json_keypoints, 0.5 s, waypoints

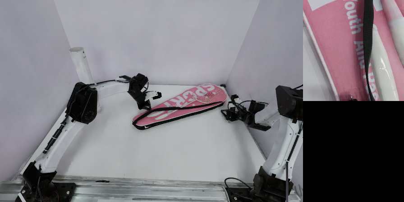R 481 -463 21, 85 27 -45, -31 95 -1, 66. L 454 24 45, 13 -48 -87, -96 -26 0, 0. Camera -177 1 658, 75 1 -66, 3 -100 1
{"right": {"points": [378.5, -496.0, 75.2, 493.9, -503.9, 21.8, 467.2, -422.6, 20.7]}, "left": {"points": [438.2, 81.4, 149.6, 444.4, 21.7, 45.2, 463.7, 27.0, 45.2]}}

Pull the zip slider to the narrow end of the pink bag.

{"right": {"points": [380.1, -497.3, 77.4, 496.3, -499.6, 25.0, 465.8, -418.8, 25.0]}, "left": {"points": [432.9, 81.3, 145.8, 436.3, 25.4, 39.2, 455.6, 30.4, 39.1]}}
